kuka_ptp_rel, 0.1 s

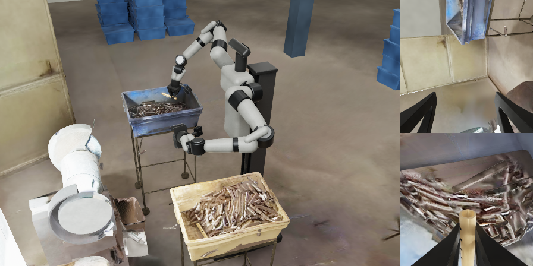R joints -56 111 -79 -118 -51 -28 -31, 233 -437 882, 16 -12 -98, 65 76 1, 14. L joints -7 75 -7 -124 -30 -57 -11, 380 114 991, 17 -92 -35, -6 34 -94, 62. Camera 741 1503 1972, -28 -78 -56, -94 34 0

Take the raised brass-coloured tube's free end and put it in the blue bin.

R: PTP_REL {A1 2.05, A2 -2.15, A3 -0.41, A4 1.84, A5 -1.07, A6 2.08, A7 1.54}
R: GRIP(0.0)
L: GRIP(62.6)
